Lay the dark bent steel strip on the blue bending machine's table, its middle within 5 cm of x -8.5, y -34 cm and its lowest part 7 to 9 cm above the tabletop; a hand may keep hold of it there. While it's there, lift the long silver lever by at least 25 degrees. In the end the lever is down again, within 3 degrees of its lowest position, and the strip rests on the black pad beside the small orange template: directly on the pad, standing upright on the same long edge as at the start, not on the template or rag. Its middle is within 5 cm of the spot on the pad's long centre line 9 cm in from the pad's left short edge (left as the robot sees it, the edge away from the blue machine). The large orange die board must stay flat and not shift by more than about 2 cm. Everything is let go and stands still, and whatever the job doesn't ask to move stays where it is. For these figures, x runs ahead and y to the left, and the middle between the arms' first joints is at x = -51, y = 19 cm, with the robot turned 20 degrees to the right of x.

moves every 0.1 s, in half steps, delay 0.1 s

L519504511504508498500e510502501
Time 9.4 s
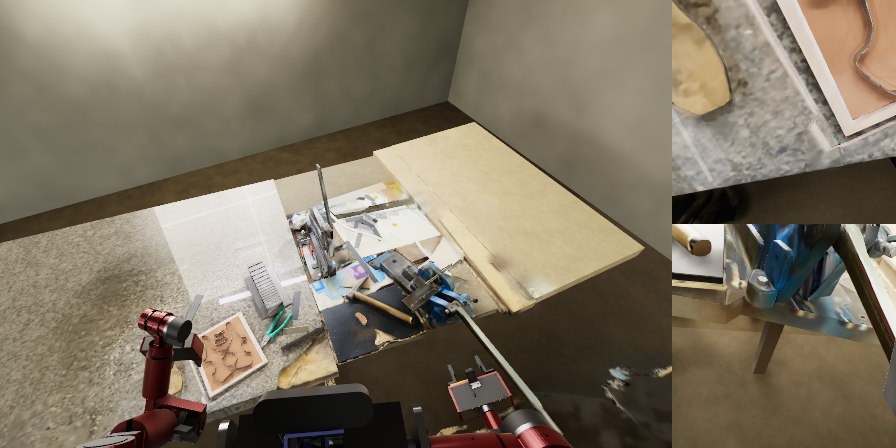C546 R586775357492536593594471519078e597743224 L368773360499600499600501506078e371752316

L574512541512528493500e534506502
L646514570523552485500e564510504
L707504581535570478500e588510502
L750482574544578475500e602506499
L769454557548576473500e606498497
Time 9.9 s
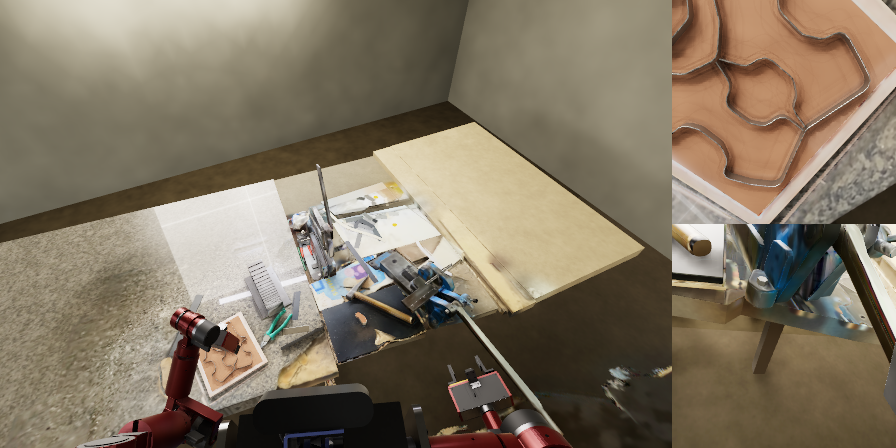C546 R586775357492536593594471519078e597743224 L403774376515597520592493462078e384753317

L754430534548568473500e599492494
L706426513542554477500e579490493
L626446500527532486500e548492495
L546478497508510495500e518496497
L508498499
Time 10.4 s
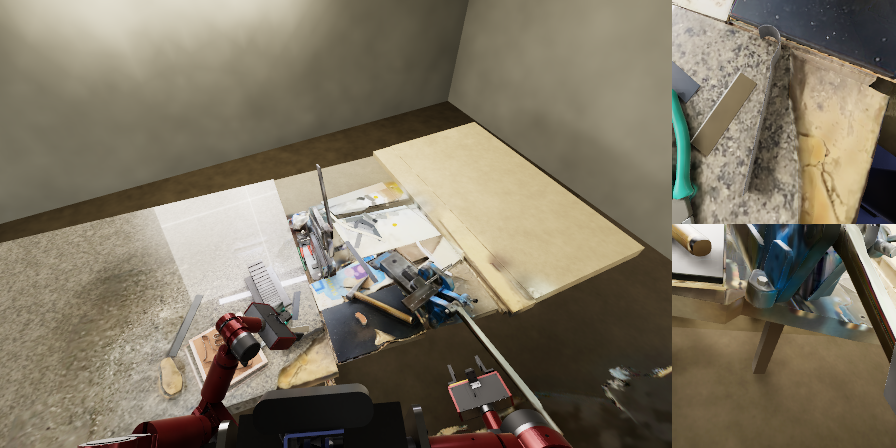C546 R586775357492536593594471519078e597743224 L453760383546581537563500422078e403752315

hold
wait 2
L496514502500504500500e492506495
L486550503500512496500e471524480
L468590504500518494500e448540461
L448612501503518492500e433546448
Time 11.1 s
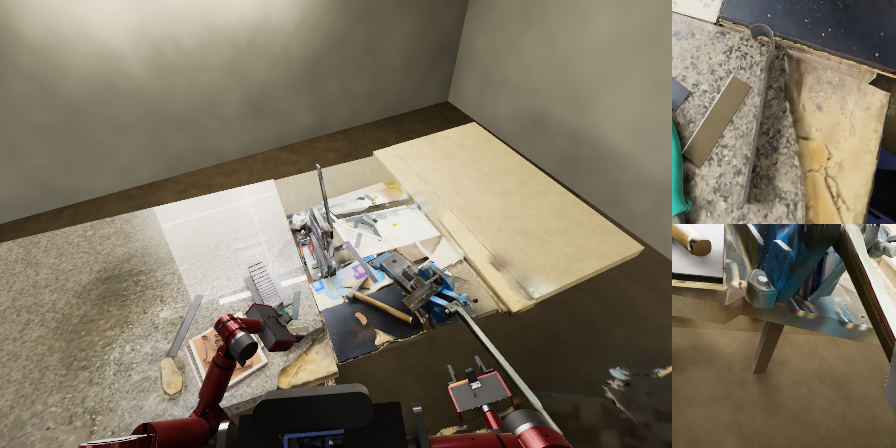C546 R586775357492536593594471519078e597743224 L452766384550579534557499418077e400755313

L438612500505514490500e430544441
L436594498506510494500e439532448
L454560497504504496500e460518465
L480526497e483508485
L494506498
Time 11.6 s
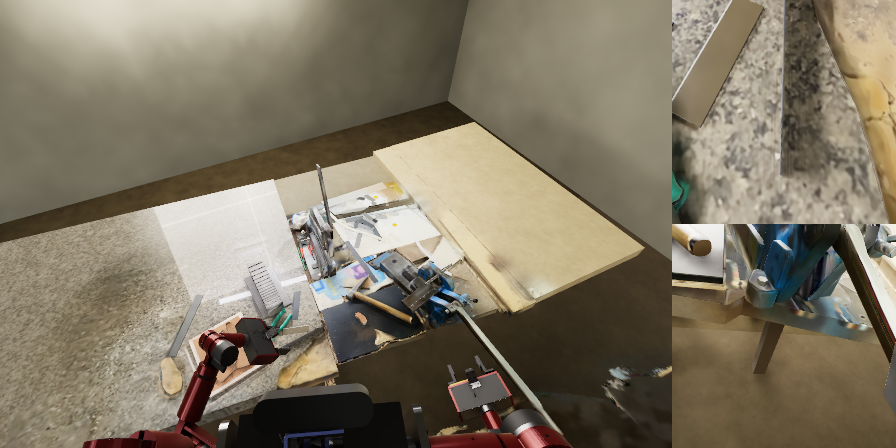C546 R586775357492536593594471519078e597743224 L440787384559574533549500413077e386763301

hold
hold
hold
L506512502500502502460
L510522505500502502460
L510520507500500500460
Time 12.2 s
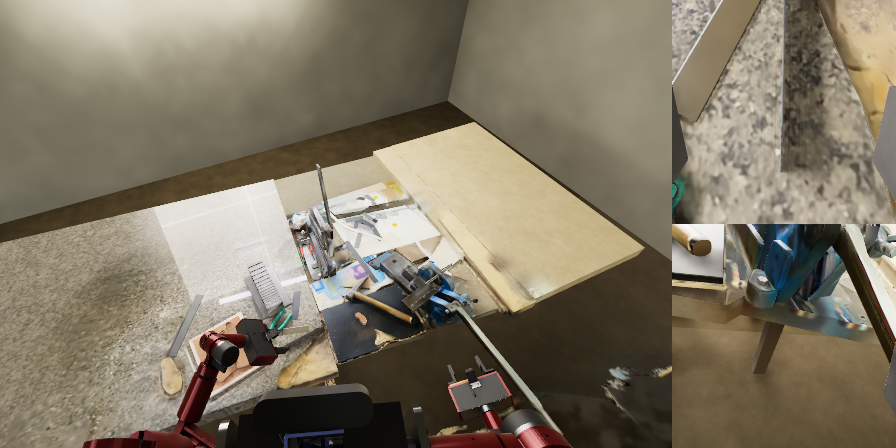C546 R586775357492536593594471519078e597743224 L440790384558574532548500412052e386764301

L510520505500500500477
L512524505500500500490
L510522505
L506524502
L502526500
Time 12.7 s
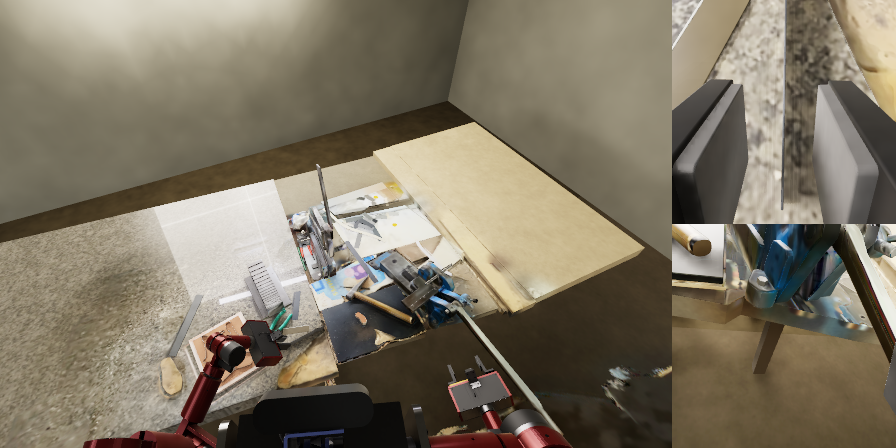C546 R586775357492536593594471519078e597743224 L443795386559574532548500412021e387764300

L500518498
L498514498
L498516500
L500510500500502500480
L500502500500502500480
